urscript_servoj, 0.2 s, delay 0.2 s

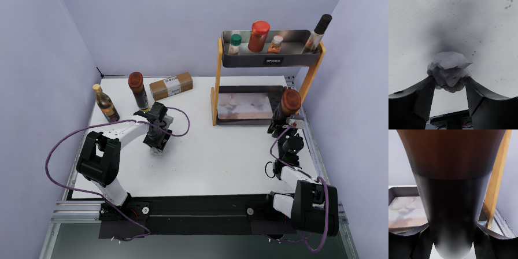R joints -11 67 13 55 -4 -1, 353 -357 169, 99 -11 5, -11 -99 3, 54. L joints -24 97 63 -45 1 2, 279 188 43, 19 -9 -98, -42 -91 0, 49. Camera -161 19 949, 51 0 -86, 0 -100 0
servoj([-0.1860, 1.1726, 0.2322, 0.9615, -0.0738, -0.0210]) # right
rq_move(110) # right
servoj([-0.4180, 1.7005, 1.1005, -0.7831, 0.0233, 0.0414]) # left
rq_move(124) # left

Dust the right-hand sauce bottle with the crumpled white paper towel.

servoj([-0.2548, 1.1828, 0.3018, 0.9393, -0.1260, 0.0042]) # right
rq_move(217) # right
servoj([-0.4095, 1.7265, 1.0614, -0.7674, 0.0216, 0.0237]) # left
rq_move(240) # left
